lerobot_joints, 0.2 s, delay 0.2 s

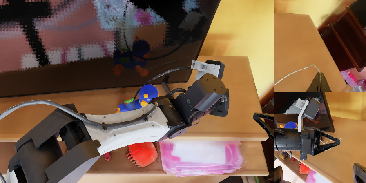R joints -39 65 48 -62 -65 -57, 244 -312 216, 64 65 -41, 57 -76 -32, 85. L joints -61 137 102 8 -7 -42, 344 -258 114, 54 -71 -45, -46 -69 55, 0. Camera 8 3 721, 48 -4 -87, -2 -100 4
{"right_j1.pos": -39.3, "right_j2.pos": 65.3, "right_j3.pos": 48.4, "right_j4.pos": -61.8, "right_j5.pos": -65.1, "right_j6.pos": -57.2, "right_grip.pos": 86, "left_j1.pos": -60.8, "left_j2.pos": 137.0, "left_j3.pos": 101.9, "left_j4.pos": 8.3, "left_j5.pos": -7.1, "left_j6.pos": -41.7, "left_grip.pos": 0}

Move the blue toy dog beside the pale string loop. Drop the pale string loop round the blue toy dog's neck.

{"right_j1.pos": -39.3, "right_j2.pos": 65.3, "right_j3.pos": 48.4, "right_j4.pos": -61.8, "right_j5.pos": -65.1, "right_j6.pos": -57.2, "right_grip.pos": 86, "left_j1.pos": -61.6, "left_j2.pos": 141.8, "left_j3.pos": 104.0, "left_j4.pos": 3.8, "left_j5.pos": -5.2, "left_j6.pos": -34.2, "left_grip.pos": 0}
